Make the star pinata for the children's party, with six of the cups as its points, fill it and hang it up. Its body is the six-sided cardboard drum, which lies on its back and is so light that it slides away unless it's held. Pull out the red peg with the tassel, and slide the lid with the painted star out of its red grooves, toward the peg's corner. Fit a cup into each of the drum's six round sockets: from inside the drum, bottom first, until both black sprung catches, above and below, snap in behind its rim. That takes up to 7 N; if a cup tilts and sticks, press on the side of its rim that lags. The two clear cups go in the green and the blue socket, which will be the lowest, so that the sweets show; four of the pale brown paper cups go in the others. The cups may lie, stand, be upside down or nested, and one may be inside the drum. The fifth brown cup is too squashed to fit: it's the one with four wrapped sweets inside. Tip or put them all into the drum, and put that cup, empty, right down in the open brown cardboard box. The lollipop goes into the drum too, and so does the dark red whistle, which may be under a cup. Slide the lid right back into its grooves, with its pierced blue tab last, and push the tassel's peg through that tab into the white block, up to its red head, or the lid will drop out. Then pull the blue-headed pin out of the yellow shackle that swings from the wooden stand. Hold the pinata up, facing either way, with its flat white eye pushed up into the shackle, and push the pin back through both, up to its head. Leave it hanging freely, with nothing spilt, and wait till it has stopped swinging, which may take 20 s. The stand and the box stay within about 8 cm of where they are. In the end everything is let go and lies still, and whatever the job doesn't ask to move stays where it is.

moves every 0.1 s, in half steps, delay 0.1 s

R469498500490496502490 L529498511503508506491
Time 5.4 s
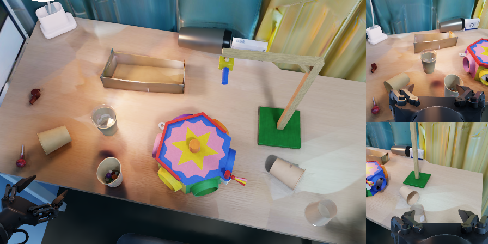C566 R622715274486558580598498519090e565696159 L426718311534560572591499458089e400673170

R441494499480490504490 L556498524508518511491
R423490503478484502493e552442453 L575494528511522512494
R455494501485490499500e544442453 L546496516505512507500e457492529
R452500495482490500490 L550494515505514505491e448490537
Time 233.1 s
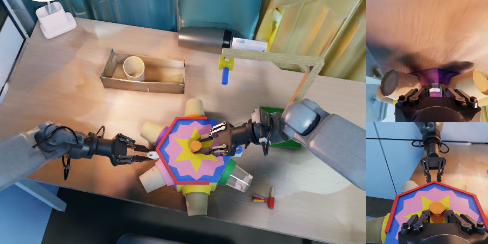C566 R513743340420561500500500600030e607642274 L484759341587550499501500600022e383665284

R494498501
R494498499
R494498499
R494498501
R496498501
R496498499
R496498499
R494498501
R494498501
R496498499
R496498499
R494498501500498500521
R494498501500498500521
R496498501500500500518
R500500500500500500505 L494500503
L494500503
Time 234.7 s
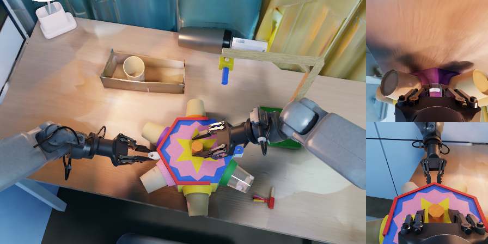C566 R512742340420561500500500600049e607642274 L484759340587550499501500600022e383665284

L496500503
L496500503
R521464492502500498500 L496500503
R540426484503498495500 L496500503
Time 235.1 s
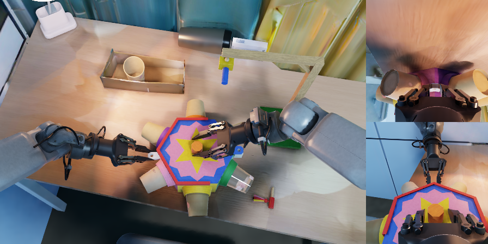C566 R512742340421561500499500600049e608641273 L484759340587550499501500600022e383665284

R558444474509494492500 L496500503
R562484463512492488500
R561508447509492486500
R537500468505496493500
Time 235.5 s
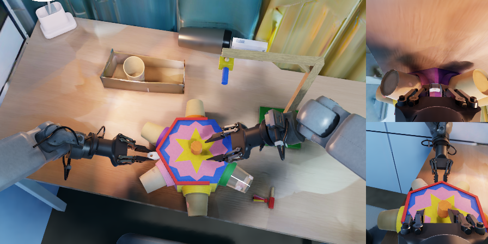C566 R522734333425566499494495600049e615633266 L484759340587550499501500600022e383665284

R535504471507496493500
R545512459510492488500
R553514447509490486500
R535506471506494491500
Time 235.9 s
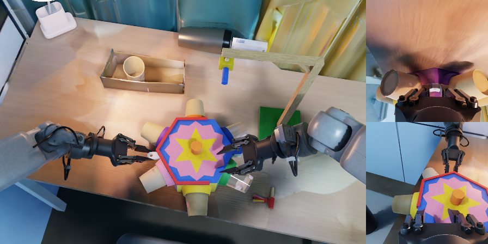C566 R530737325430571499488490599049e620630260 L484759340587550499501500600022e383665284

R529510470506492489494
R534522457511486484494
R536526452509488484500
R536530452511484482500
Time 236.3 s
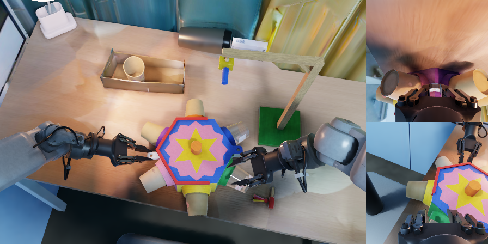C566 R537740318437578498479485597044e623627255 L484759340587550499501500600022e383665284

R537536452512480477500
R521522469508488486500
R517522472507486484500
R526534466512478477500
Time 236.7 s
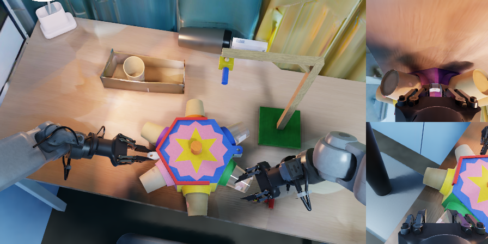C566 R543746310448586497466482592044e625625252 L484759340587550499501500600022e383665284

R523534463514474477500
R521530469514476477500
R519524480516474479494
R515520483516472479494
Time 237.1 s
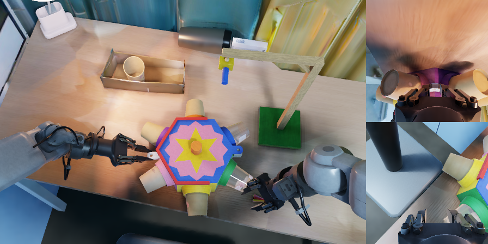C566 R549753304464593499447481583043e624624252 L484759340587550499501500600022e383665284

R516516489516474479500
R515512491516474479500
R518508497519476480500
R516504499519476480500
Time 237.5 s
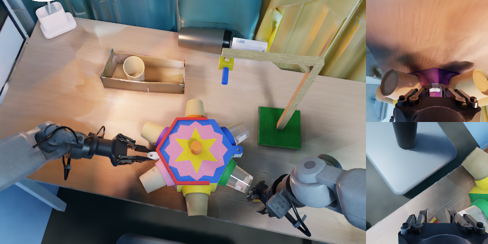C566 R553757303479598505430482569038e623622254 L484759340587550499501500600022e383665284

R518502499519476480500
R520500498520476480500
R522502498520476480500
R522502496520476480500
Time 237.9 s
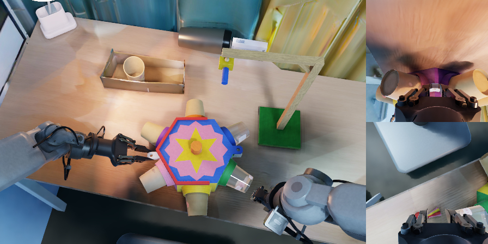C566 R558758303492598518417484553038e622620256 L484759340587550499501500600022e383665284

R524504497520478478500
R523506493520478478500e483490526
R521508492519478480500
R518512486515482483500
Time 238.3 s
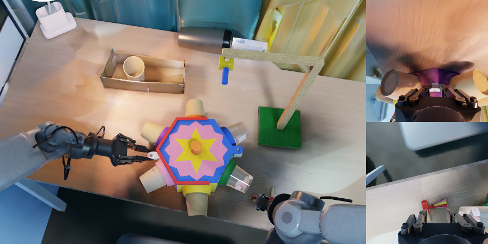C566 R563758304504594533408491537038e620619259 L484759341587550499501500600022e383665284

R514510489512486488500
R507512484508488490500
R508510488507492493500
R504512487505492493500e507524495
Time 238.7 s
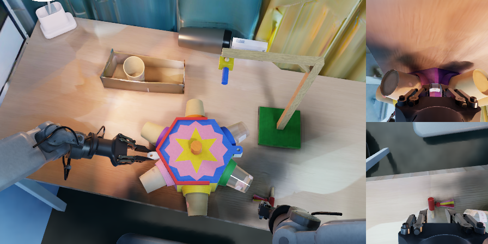C566 R566760304509590542404496528038e617620263 L484759341587550499501500600022e383665284

R506510491505492493500e512528488
R504510489505494495500
R504508491507494495500
R502506491504496497500e511522486
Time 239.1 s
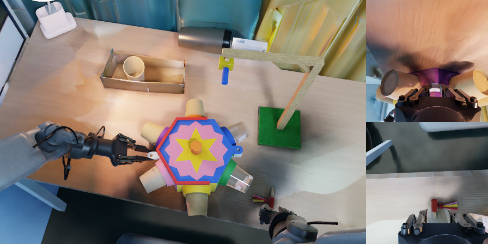C566 R568761303511587547403500523038e618624262 L484759341587550499501500600022e383665284

R498504492e515516481
hold
hold
hold
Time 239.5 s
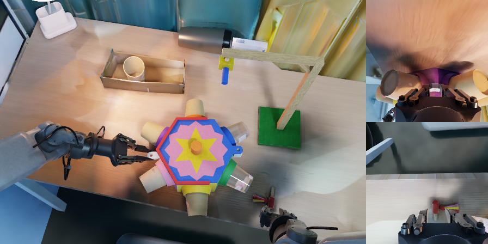C566 R568762302511587548402501522038e619626261 L484759341587550499501500600022e383665284

hold
R501518506
R503538514
R503544518
R503542516e501544496
R500524510500500500462e506532489
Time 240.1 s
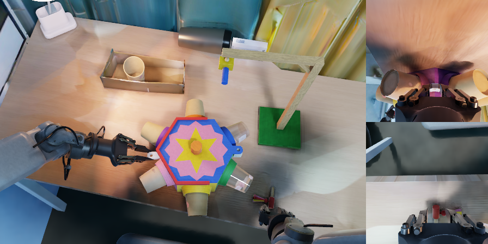C566 R568768304511587548402501521038e618630262 L484759341587550499501500600022e383665284

R504510501500502500462
R502502500500500500474
R502500502500500500486
R502500502500500500486
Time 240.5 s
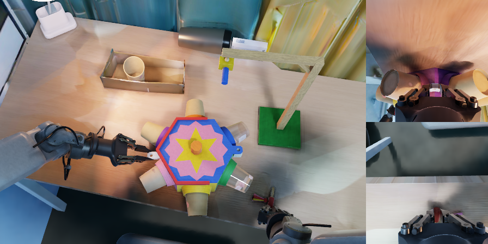C566 R568770305511587548402501521015e619633260 L484759341587550499501500600022e383665284

R502500502500500500486
R503456504500502500490
R503410506498504502490
R502416520492516510490
R506444531487526515490
R505460544487528517490
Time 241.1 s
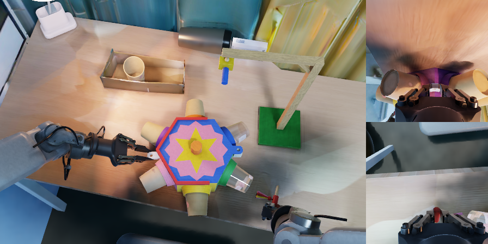C566 R569759304511591540404499528015e623625255 L484759341587550499501500600022e383665284

R505468546485528519490
R501474545485526519490
R498474543485526519490
R492474540484524521490
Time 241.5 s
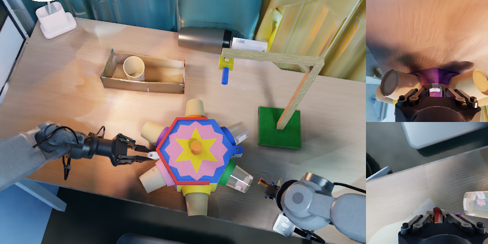C566 R568754310504597526412491547015e625622251 L484759341587550499501500600022e383665284

R490474541484524521490
R490474541484524521490
R487474537484522521490
R483474538484522521490
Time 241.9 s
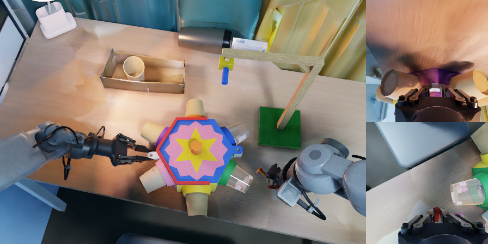C566 R565750315491599512423485563015e624621252 L484759341587550499501500600022e383665284

R481476536482522522490
R480478534482522522490
R480478532484520523490
R479478531482520524490
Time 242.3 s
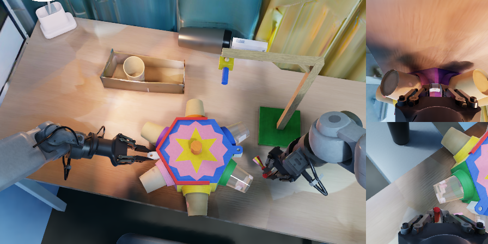C566 R560744321475597501437483576015e623622255 L484759341587550499501500600022e383665284

R481480528482522524490
R479480531482520524490
R481482528482520524490
R481482530483520526490
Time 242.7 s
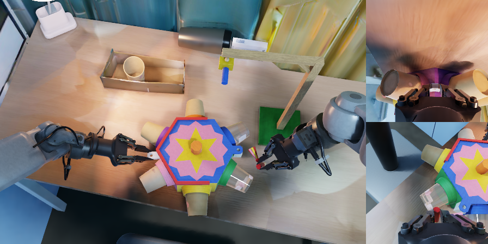C566 R556740326457590493452484586015e621624258 L484759341587550499501500600022e383665284

R481482526483520526490
R483484528482520524490
R481484526483520526490
R481486528485520527490
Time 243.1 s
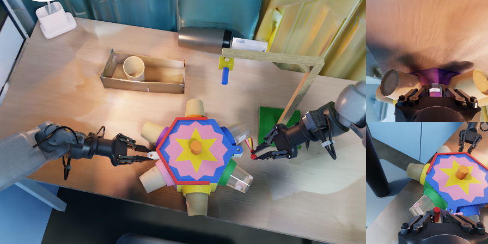C566 R551735331439578490468488594015e619629262 L484759341587550499501500600022e383665284

R483488526485518527490
R482490524485516525490
R481494520488514521490
R483496516491512518490
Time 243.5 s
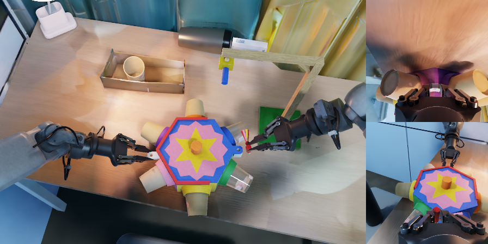C566 R547731336424564491482493598015e616636264 L484759341587550499501500600022e383665284

R484496511493508516490
R488498511492506512490
R487498509494506509490
R489498508495506507490
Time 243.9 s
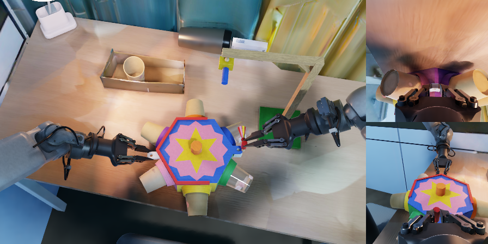C566 R545730338417555492489497599015e615640266 L484759341587550499501500600022e383665284

R491498506495504507490
R489498508496504509490
R489498508496504509490
R493500503
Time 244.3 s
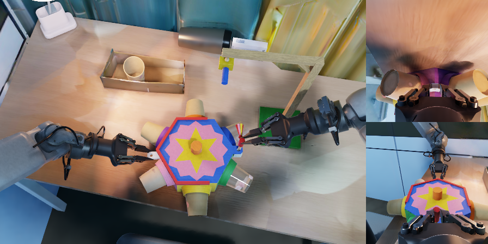C566 R543729340414550494492499600015e614643266 L484759341587550499501500600022e383665284

R496500501
hold
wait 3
R498506500504502499490
R500512498506502499490
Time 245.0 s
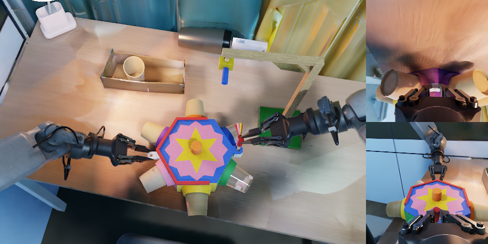C566 R542729340413549494493499600015e613644266 L484759341587550499501500600022e383665284

R505514495
R505516495
R504514497
R502514500
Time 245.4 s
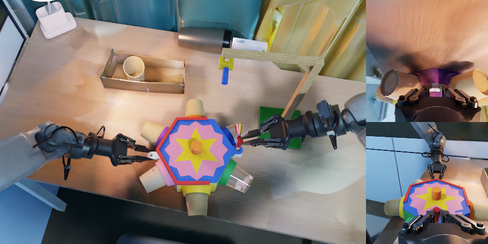C566 R542731340413549496494497600014e614644265 L484759341587550499501500600022e383665284

R502514500
R502514500
R500510498
R498506498
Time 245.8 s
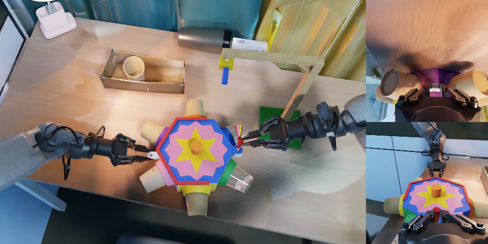C566 R543733340413549496494497600014e614645266 L484759341587550499501500600022e383665284

R498504498
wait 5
R500510498
R500518498
R500520498
